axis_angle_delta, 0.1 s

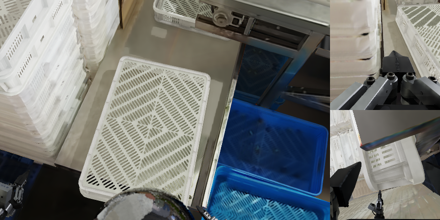R 226 -186 39, 78 63 -1, -22 26 -94, 82. L 334 359 215, 88 -36 -31, -38 -93 0, 0. Camera 1 4 1324, 44 -7 -89, -4 -100 6

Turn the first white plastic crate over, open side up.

right position: 0.2 0.1 -0.6; rotation: 0.99 0.16 0.00 2.0; gripper: 8.3
left position: 0.0 0.0 0.0; rotation: 0.03 -0.98 -0.18 0.1
